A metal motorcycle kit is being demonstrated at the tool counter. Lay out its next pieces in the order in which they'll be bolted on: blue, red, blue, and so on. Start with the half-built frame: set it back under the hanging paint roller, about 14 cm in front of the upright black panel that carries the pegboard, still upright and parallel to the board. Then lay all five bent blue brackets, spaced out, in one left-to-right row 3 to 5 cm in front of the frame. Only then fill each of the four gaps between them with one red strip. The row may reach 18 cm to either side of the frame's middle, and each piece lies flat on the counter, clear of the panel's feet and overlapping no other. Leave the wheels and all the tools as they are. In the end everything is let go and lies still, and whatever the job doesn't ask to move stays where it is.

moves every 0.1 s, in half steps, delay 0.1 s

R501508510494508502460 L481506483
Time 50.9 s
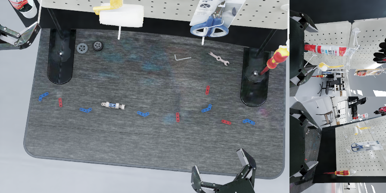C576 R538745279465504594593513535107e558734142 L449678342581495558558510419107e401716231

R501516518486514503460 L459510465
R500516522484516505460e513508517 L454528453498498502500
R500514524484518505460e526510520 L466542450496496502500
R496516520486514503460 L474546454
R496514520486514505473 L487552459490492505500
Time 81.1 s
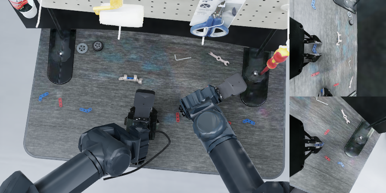C576 R546811315523597511546499411009e555718236 L499809315508582557599500487035e436726237

R494460504 L498460504
R494474506 L499470508
R494490506 L499484510
R498496504 L497492508
R498496504 L499492508
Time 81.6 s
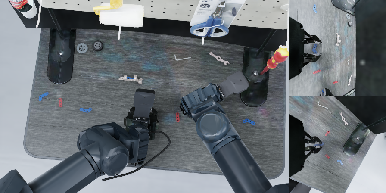C576 R545806315523597512546500411009e560719234 L499805315508582556599500487035e433726237

R498496504 L499492508
R498496504 L499492508
R500498502 L498494506
R500498502 L498498504
hold
hold
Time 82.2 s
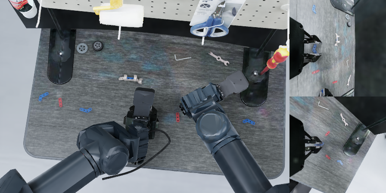C576 R545806315523597512546500411009e561719234 L499804315507582557599500487035e433725237

hold
R494498502504492498500 L494498504500506500500
R488498505506482498500 L487498509500514500500
R482502503506470496500 L477498516502522500500
R480502503508464493500 L475498518502526502500
R478500504510464495500 L473498518500526502500
R478502502510464495500 L475498518500526502500
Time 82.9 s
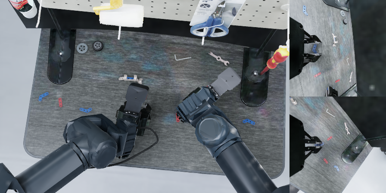C576 R542805317522595523564504423009e564720233 L495804319518582555596499471035e428722240

R478504502510464493500 L471500518500524502500
R476504502508464493500 L471502516500524502500
R478504502508464495500 L471502516500526502500
R480500505510464495500 L471504516500526502500
R480502505510464493500 L469504518500526502500
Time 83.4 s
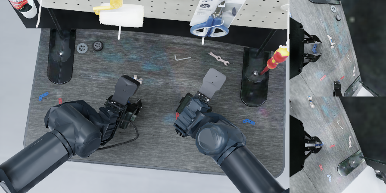C576 R537805319517591538585506448009e569720232 L489804323530582549586499449035e423716244

R476502506510464493500 L471506516500526502500
R478502504510464493500 L469506518502524502500
R480502503510464493500 L471506516500524502500
R480504503510464493500 L469508516500526502500
R480504503510464495500 L471508518502526502500
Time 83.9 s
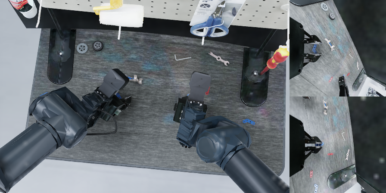C576 R531806321507586551598504479009e573719232 L483805327541581541571499430035e421712247

R482506501508466495500 L473510514500522502500
R484506501508470493500 L481510511500520502500
R486504501506478496500 L487506511500516502500
R492504499502486498500 L490506507500512502500
R498512498502492498500 L498512502
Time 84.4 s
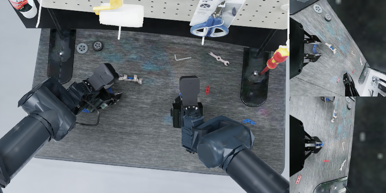C576 R527807321496582557600501505009e574717233 L477806331547582533557500418035e424710249

R500520498 L502520498
R498520496 L504520494
R498516494 L503518492
R498508496 L504510494
R498506496 L504506494
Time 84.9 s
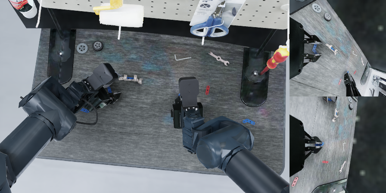C576 R527809322495581558600500507009e573717233 L477809331547582533556501417035e427711250

R496506494498500500508 L504506494498500500514
R498506494498500500508 L504506496498500500509
R498498496498500500506 L504498496498500500505
R498490496 L502490496
R500476500 L498476500
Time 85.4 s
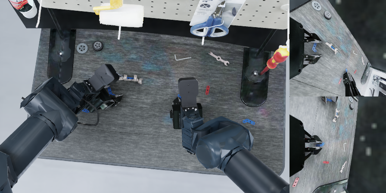C576 R527809321495582557600500507016e573717233 L478809330547582532556500417044e427711250

R502466504 L496466504
R516474501502490500510 L482474503502500498482
R530486494502480500510 L466486503502498498482
R553494488500472498506 L442494500500496500488
R557494486500464500500 L438494497
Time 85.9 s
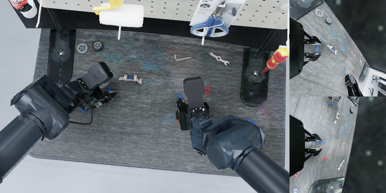C576 R531805320489582556598501517025e581714232 L473804331548582533557500418028e419708249

R565492487500464500500 L432494497
R563494483500464498500 L432496497500498500500
R561492483500464498500 L431498495500496502500
R563494483500466498500 L431500495
R565494485502466500500 L433500495498498500500e470502480
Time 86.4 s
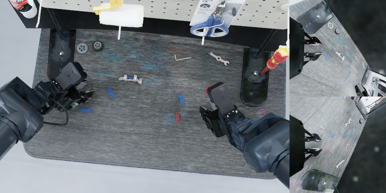C576 R546804315471582549587501549025e595707230 L456802330547581534558500419027e409706246

R563496483502464500500 L431500495e470504480
R567498485500466498500 L430498497500494500500
R567496485500466498500 L430498499
R563496487502468498500e515498487 L436500497500496500500
R557500490500474498500e509504489 L446500498
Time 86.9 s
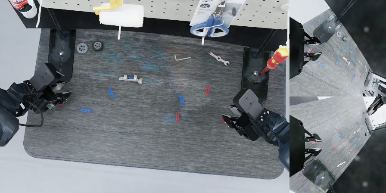C576 R561803310456582537565501576025e602702227 L440802329546582535560500420027e403706242

R543502491500482500500 L456500497
R526500496500492500500 L474500500
R522502494500492500500 L476502500
R521502492500488500500 L478500498
R524504494500490498500 L476502498500496500500
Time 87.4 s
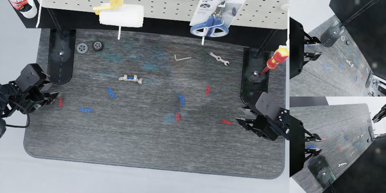C576 R569802308451581531553500585025e603703226 L432802329546581535560500420027e400705241

R516504495500492498500 L478502500
R514502495500492500500 L482500499
R516502495500492500500 L480500500
R516502495500492500500 L480500500
R512502495498494500500 L484502499
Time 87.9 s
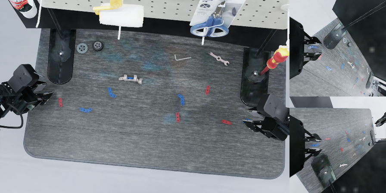C576 R574802307448581527546500589025e602703226 L428802329546581536561500421027e399705240

R508502497 L490500499
L496500500
L496500500
hold
hold
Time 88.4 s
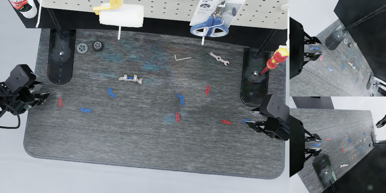C576 R575802307448582525544501590025e602703226 L426802329546581536562500421027e400706240

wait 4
L498516500
L496532502498498500500
L498536498
L500528500
L500520500
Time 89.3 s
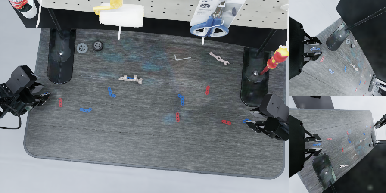C576 R575802307448582525544501590025e602703226 L425807329545582536562500422027e404708241

L502514500
L502510500
L500508500
L500504500500500500481
L502504498500500502481
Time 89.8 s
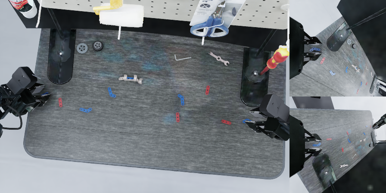C576 R575802307448582525544501590025e602703226 L425809329545582536562500422024e408711242

L504504496500500500488
L502506494
L500506494
L500504496
L500498496
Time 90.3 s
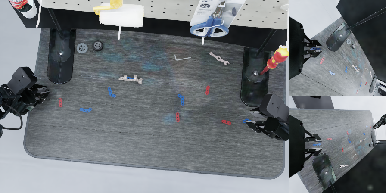C576 R575802307448582525544501590025e602703226 L426809330546581537562500422010e408711242

L498490496
L498476498
L498460504
L501468508
L502484506
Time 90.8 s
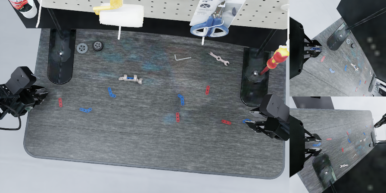C576 R575802307448582525544501590025e602703226 L425805328545582535563499422010e402708240

L502494504
L498494504
L498496504
L498496504
L500496504
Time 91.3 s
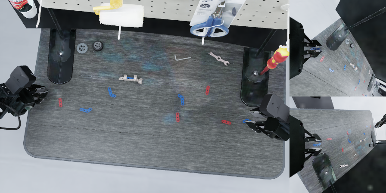C576 R575802307448582525544501590025e602703226 L426804328545582536562500422010e401707240

L500496504
hold
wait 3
L524498500500492500500
L550496502500482500500
L576494500500480498500
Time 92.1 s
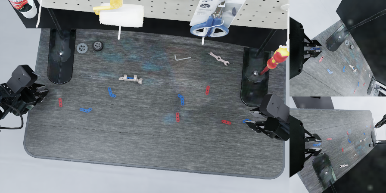C576 R575802307448582525544501590025e602703226 L428804329542582539567501425010e401706240

L580496498500480498500
L568496495498484498500
L572498497498482498500
L576500500500478500500
L576500496500484498500
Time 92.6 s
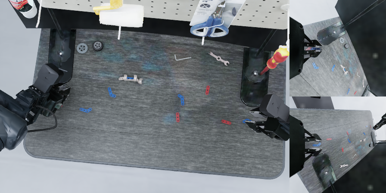C576 R575802307448582525544501590025e602703226 L444803330533582547580501440010e402707240

L574500496500484496500
L572502499500478498500
L574504494498482498500
L576504494498482498500
L572506499500478498500e552536498
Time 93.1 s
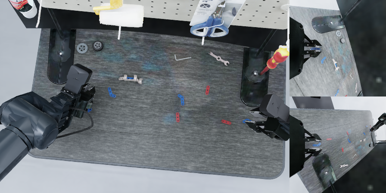C576 R575802307448582525544501590025e602703226 L461803330524582552590501456010e410713242

L572506497500482496500e552534496
L570510495498480496500
L570510497498478498500
L572508495498482498500
L570510497500480498500
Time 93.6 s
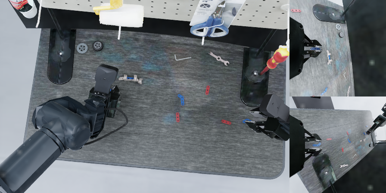C576 R575802307448582525544501590025e602703226 L477804330515582556597501474010e424719242

L570510499500476498500
L554510492498486498500
L538508495498492498500
L526508500500490500500
L526512498
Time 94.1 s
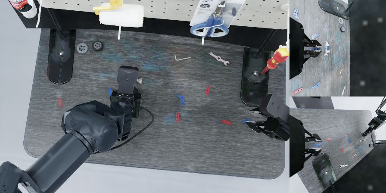C576 R575802307448582525544501590025e602703226 L490806330506582557599500489010e438722242

L514518497
L500520498
L504514498
L506506498
L504502498
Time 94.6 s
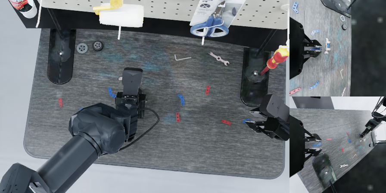C576 R575802307448582525544501590025e602703226 L491809330506581558599500490010e442722242

L504502496498500500508
L504502496498500500508
L504496498498500500506
L500490498
L500476500
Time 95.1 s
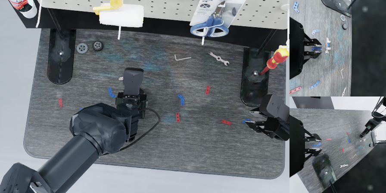C576 R575802307448582525544501590025e602703226 L492809330506582557599500490016e442722242

L498468502
L488478499500490498510e474496504
L478490496498480498510e480500498
L463496493498472500507
L463496489496464496500
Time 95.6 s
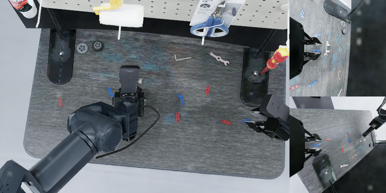C576 R575802307448582525544501590025e602703226 L489804330500582557600500500025e438722242

L461500485496462494500
L461498487496462496500
L461500485494462496500
L463498485496462494500
L467498484496462494500
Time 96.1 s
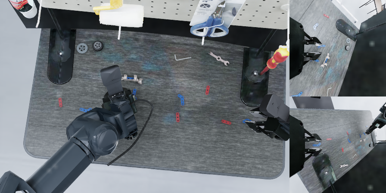C576 R575802307448582525544501590025e602703226 L477803327483585551594498535026e436726238

L465500483494462496500
L465500485496462496500
L465500485496462494500e498502498
L465502483494462494500e498500500
L459498489496464498500
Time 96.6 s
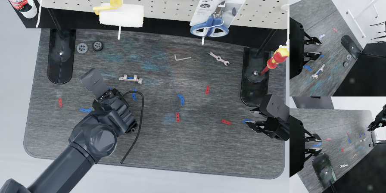C576 R575802307448582525544501590025e602703226 L468803322471588538576497565026e437728235

L461498489496462496500
L467500482496462496500
L481502487496478498500
L483504491496482498500
L479502490496476496500e499492508
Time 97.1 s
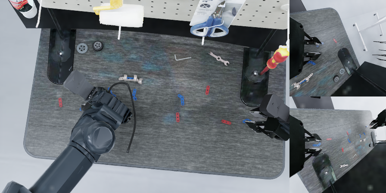C576 R575802307448582525544501590025e602703226 L459802320462589526554498584026e438728235

L479498492498476496500e495492510
L484496499500488502500
L486500497498490500500
L488500495498488498500
L488498497500486498500
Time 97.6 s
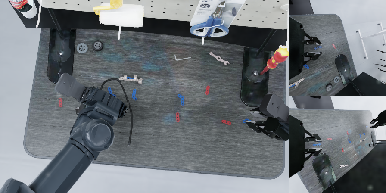C576 R575802307448582525544501590025e602703226 L454802318460590518541499591026e438727236

L490498495498486498500
L489500493498486498500e497490512
L492500497500488498500e495488514
L490496503
L496498502
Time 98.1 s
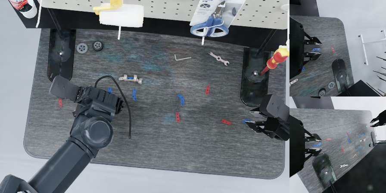C576 R575802307448582525544501590025e601704226 L452802316460591513530500595026e438726238

hold
hold
R500518500 L502514502
R502534500 L504530500
R504536496 L506532498
R506526500 L504526498
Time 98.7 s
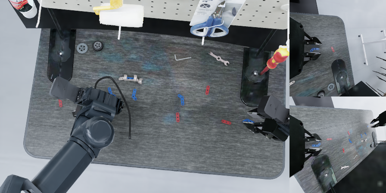C576 R574807307448582525544501590025e598707227 L452806317460591513530499595026e440725238

R504516502 L504516500
R502512500 L504512500
R504508500 L504508502e507488512
R502508500 L504506500e505488512
R500504502502500500482 L500502500500502502482
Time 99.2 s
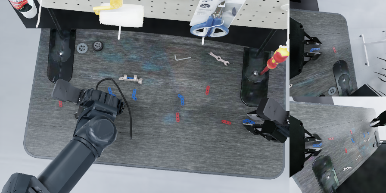C576 R575810306448582525544501590025e593710228 L453810317460591513529499596026e443724240

R500504500500500498482 L498504498498500502482
R502504498500500498488 L498504498498500500488
R500500500500500500500 L500500500
R500500500
hold
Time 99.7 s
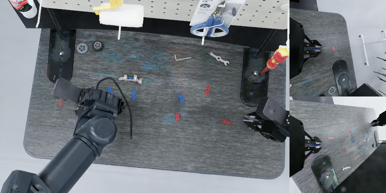C576 R575810307448581526544500590008e593710228 L452810317459591513530500596009e443723241

hold
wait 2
R486498503500506500500 L500498504500510500500
R469494510502514500500 L501496510500520500500
R443490514502518502500 L499496514502530502500
R427486518502520506500 L499494518502536502500
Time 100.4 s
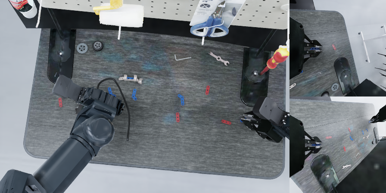C576 R572810308450581530551499586008e596709227 L453809318462591516539500592009e440723240

R423482520504520506500 L499494516500538502500
R427482522506520504500 L499494518500536502500
R430484523504522504500 L502492522502536500500
R429486521504522506500 L502492522502538500500
R425488518504522506500 L500492520500538502500
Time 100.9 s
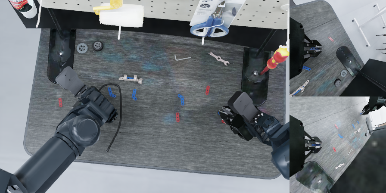C576 R555807313456579543568498573008e597708227 L454808323469591529568500573009e431722241

R427492516504522504500 L500494520500536502500
R425492520504520504500 L500492522502536502500
R425494518502522506500e464530501 L500494522502538502500
R429494517504522506500e460534499 L500494522502538500500
R429496517504524506500 L498494520502536502500
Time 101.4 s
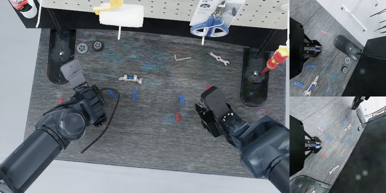C576 R538806318464576555582498557008e590713228 L456807327482591538589499545009e425718243

R429496519502524504500 L496496520500536502500
R429498519502522504500 L500496520500538502500
R433500519504522504500 L498494522502536502500
R435502517504524504500 L498496520502536502500
R439502517502522504500 L497498518500534504500
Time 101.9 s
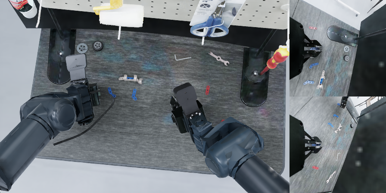C576 R521806323475573564593498538008e577719230 L457807332496591542599499512009e423712248

R445502516502520504500 L495498516500530504500
R463500513502516502500 L501498514502522502500
R473502508502510502500 L503500510502516500500
R488510507 L502510504500508500500
R496518502 L500516504
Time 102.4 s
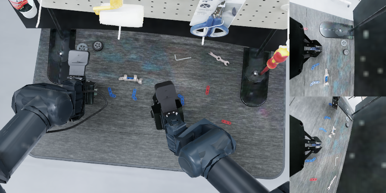C576 R510807326483571568597500524008e564722230 L456808334504591542600500490009e425709251

R502516500 L502514502
R498508500 L502510502
R496502502 L502506500
L502502500
R498500500500500500509 L502502500500500500509
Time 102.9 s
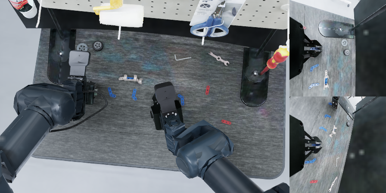C576 R510810326483571568597500524009e562723230 L457809335504591542600500490009e428709251

R498500500500500500509 L502502500500500500509
R496494500500500500506 L502496500500500502507
R496486500 L500490500
R498466502 L502468500
R502448504 L498450502
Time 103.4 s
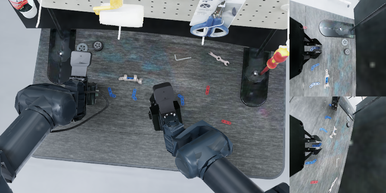C576 R510808325483571568597500524016e563723230 L457808334503591542600501490017e427709251

R499458508 L499462508
R496480506 L500486506
R500494504
R502496504
R502496504
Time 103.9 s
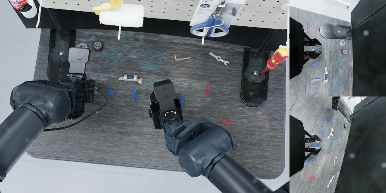C576 R510803325483571568597500524016e567722231 L457803334503591542600501490017e422707251

R502496504
R502496504
R502498504
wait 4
R513498487496504498510 L481498491506494500510
R526498474490508499510 L460496481510486499510
R533500463488512499506 L443502466510482499506
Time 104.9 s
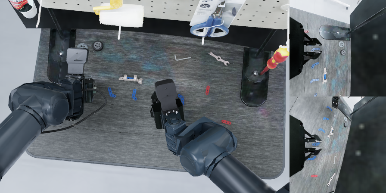C576 R512802324485573567598500522022e569722230 L455802334502589545600501494022e419708249

R531500462488512499500 L449502464512482499500
R523502464490510499500 L457504467510484499500
R513500481494506500500 L478506478504492500500
R509502481494504500500 L481504483502494500500
R515502481494506498500 L479500488504492500500
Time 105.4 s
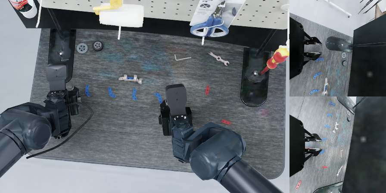C576 R519802318492578562599500513025e575722228 L444802328496585553600501506026e405711240

R515504481494504498500 L475502484504492500500
R511504483494504500500 L483504485504494500500
R509504487 L485504487504494500500
R507504487496502500500 L485504489
R509504487496504498500 L485502489502496500500
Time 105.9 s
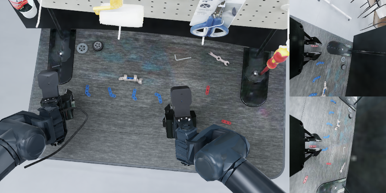C576 R522802314494581559600501509025e578722226 L439801326493583556599500512026e401711236

R509502487 L485500491502494500500
R505504488496502500500 L489504491502496502500
R503504492 L494502494
R502502496 L498502496
R502502496 L500502496
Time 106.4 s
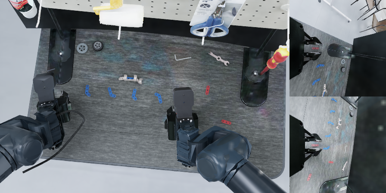C576 R523802313496582557600500507025e579722226 L437801324491581557599500515026e399712234

R502502496 L500504498
R500502498 L500504498
L500504498
hold
hold
